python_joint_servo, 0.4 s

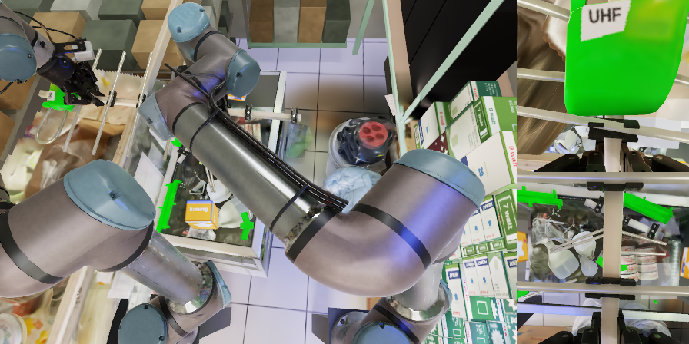R joints -42 -114 -69 -87 86 139, 557 126 274, 4 -7 -100, 100 -1 5, 17. L joints -51 -106 -76 -95 78 132, 565 475 306, 4 -24 -97, 100 -2 4, 17. Camera 79 -42 984, 39 8 -92, 7 -100 -6
right.servo_j([-0.735, -1.993, -1.210, -1.520, 1.496, 2.431])
right.gripper.move(0.017)
left.servo_j([-0.887, -1.846, -1.324, -1.659, 1.363, 2.297])
left.gripper.move(0.017)

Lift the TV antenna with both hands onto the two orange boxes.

right.servo_j([-0.856, -1.932, -1.238, -1.534, 1.491, 2.116])
right.gripper.move(0.000)
left.servo_j([-0.957, -1.641, -1.530, -1.600, 1.331, 2.025])
left.gripper.move(0.000)
